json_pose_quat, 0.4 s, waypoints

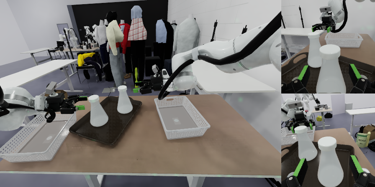R 655 32 171, 6 99 -11, 100 -6 -1, 89. L 536 288 145, 26 -96 -10, -97 -26 0, 88. Camera -15 -41 496, 88 5 -48, 3 -100 -5
{"right": {"position": [0.655, 0.032, 0.171], "rotation": [0.459, -0.545, -0.508, -0.483], "gripper": 0.089}, "left": {"position": [0.536, 0.288, 0.145], "rotation": [0.406, 0.589, -0.452, 0.533], "gripper": 0.088}}

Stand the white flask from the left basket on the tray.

{"right": {"rotation": [0.459, -0.544, -0.509, -0.484]}, "left": {"position": [0.526, 0.316, 0.182], "rotation": [0.410, 0.588, -0.453, 0.530]}}
